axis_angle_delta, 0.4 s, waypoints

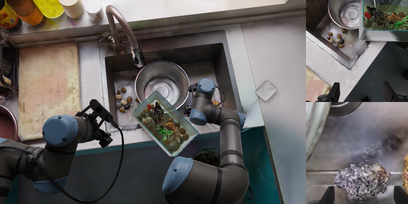R 696 -245 -147, -15 -5 -99, 36 -93 -1, 88. L 461 125 293, 19 -12 -97, -53 -85 0, 68. Camera 362 -83 1216, 24 5 -97, 21 -98 0

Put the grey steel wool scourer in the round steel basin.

right position: -0.4 0.1 -3.8; rotation: 0.56 0.41 0.72 1.5
left position: 0.0 0.0 0.0; rotation: 0.05 1.00 0.02 0.1; gripper: 6.8
